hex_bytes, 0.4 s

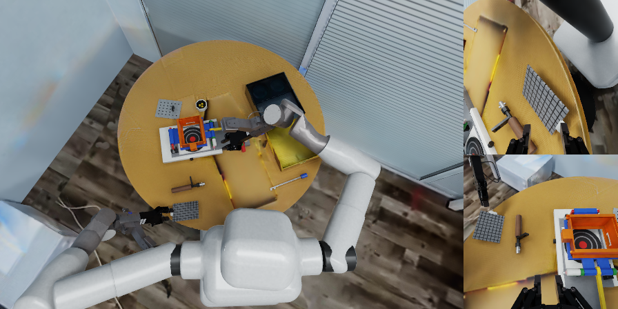R -27 984 363, -70 71 -13, -18 1 98, 18. L -263 1151 116, 67 71 19, -48 62 -62, 39. Camera 1227, 0 95 31, 100 0 0

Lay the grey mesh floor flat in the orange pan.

800800800800800800C008328A182A8327E279F6CA
